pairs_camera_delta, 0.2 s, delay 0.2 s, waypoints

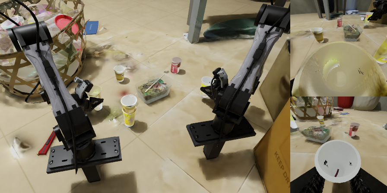R 288 -46 913, -69 -19 70, 68 -51 53, 46. L -219 1 885, 75 -14 65, 60 56 -57, 63. Camera 679, 0 -73 -69

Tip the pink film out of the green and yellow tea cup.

R: position x=-14 y=-14 z=-2 rotation rx=+1.7 ry=+6.8 rz=-10.6 grip=-1 | L: position x=+0 y=+1 z=+1 rotation rx=+0.0 ry=+0.1 rz=-0.3 grip=-1
